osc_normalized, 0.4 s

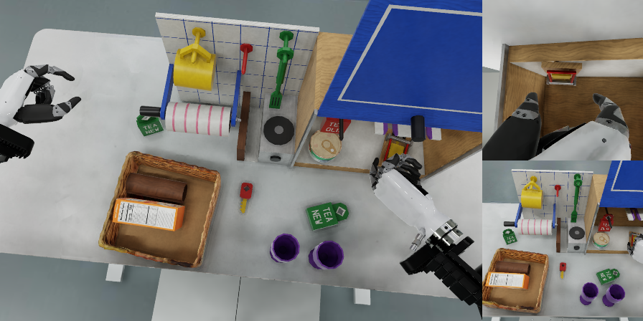R 442 -285 69, 84 -19 -51, 20 98 -4, 64, tips -3 127 207, 1 192 208, -19 118 166, -41 124 160, -62 131 156. L 469 337 173, 53 -75 -41, 84 39 38, 30, tips 13 119 201, 14 168 216, 27 115 170, 49 119 164, 70 124 158. Camera 176 0 757, 32 3 -95, 13 -99 1

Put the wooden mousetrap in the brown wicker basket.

[0.003, -0.022, -0.070, 0.028, 0.038, -0.034, -0.51, 0.000, 0.000, 0.000, 0.000, 0.000, 0.000, 0.000, 0.000, 0.000, 0.000, 0.000, 0.000, 0.000, 0.000, 0.000, 0.000, 0.000, 0.000, 0.000, 0.000, 0.000, 0.27, 0.000, 0.000, 0.000, 0.000, 0.000, 0.000, 0.000, 0.000, 0.000, 0.000, 0.000, 0.000, 0.000, 0.000, 0.000]
